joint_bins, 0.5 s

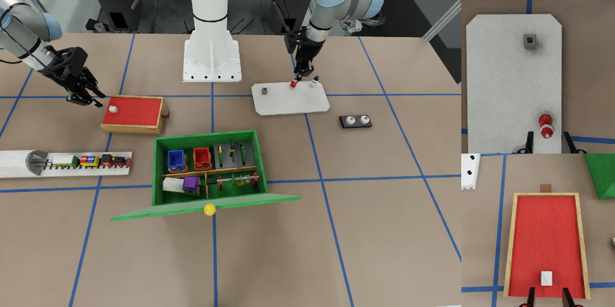R joints 37 -105 115 -40 121 -14, 307 -401 109, 2 34 -94, 100 -6 0, 37. L joints -7 -75 -131 -109 -94 2, 164 358 84, 0 0 -100, -100 -5 0, 38. Camera 804 7 707, -41 7 -91, 6 100 5

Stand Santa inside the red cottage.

128 128 128 128 128 128 110 129 126 132 126 129 127 112
